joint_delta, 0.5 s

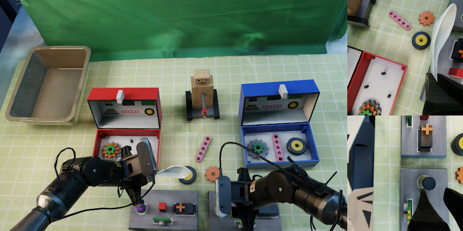R joints 41 81 -43 28 42 -69, 168 -61 87, 0 42 -91, 100 1 0, 34. L joints -20 72 -40 -30 43 73, 228 142 116, 23 -43 -87, -95 -30 -10, 10. Camera -2 5 851, 49 10 -87, 5 -100 -8

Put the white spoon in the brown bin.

R500500501500499499501 L544483409513520461490
